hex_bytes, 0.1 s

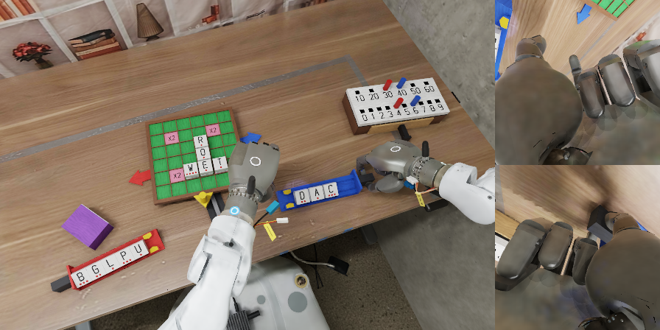R 293 762 332, 0 100 0, 22 0 -98, 16, tips -58 -150 228, -57 -175 229, -30 -138 133, -6 -138 135, 8 -150 123. L 41 659 311, -1 93 38, -7 -38 92, 40, tips -68 140 221, -67 191 222, -35 150 122, -17 156 123, 5 158 114. Camera 783, 0 90 44, 100 0 0

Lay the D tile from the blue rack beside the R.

8018117FF7FB800840E3680080080080080080080080080080080080080080080075E80F82578C8028328E1800800800800800800800800800800800800800800800
